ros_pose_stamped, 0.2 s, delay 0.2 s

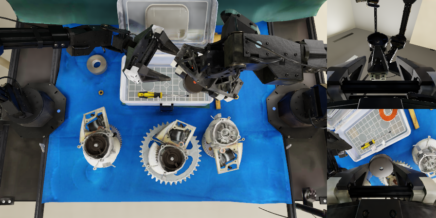R 20 -68 275, 11 16 -98, -50 -85 -20, 52. L 62 -10 278, -47 -87 12, 88 -48 -3, 62. Camera -156 9 784, 21 0 -98, 0 -100 0
right_pose: {position: {x: 0.0196, y: -0.0680, z: 0.2755}, orientation: {x: -0.960, y: 0.261, z: -0.031, w: 0.094}}
right_gripper: {position: 0.0516}
left_pose: {position: {x: 0.0621, y: -0.0097, z: 0.2783}, orientation: {x: 0.564, y: 0.347, z: -0.648, w: 0.376}}
left_gripper: {position: 0.0623}

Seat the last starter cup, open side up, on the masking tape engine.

right_pose: {position: {x: 0.0195, y: -0.0680, z: 0.2754}, orientation: {x: -0.960, y: 0.261, z: -0.031, w: 0.093}}
right_gripper: {position: 0.0110}
left_pose: {position: {x: 0.0545, y: -0.0154, z: 0.2807}, orientation: {x: 0.560, y: 0.334, z: -0.655, w: 0.381}}
left_gripper: {position: 0.0628}
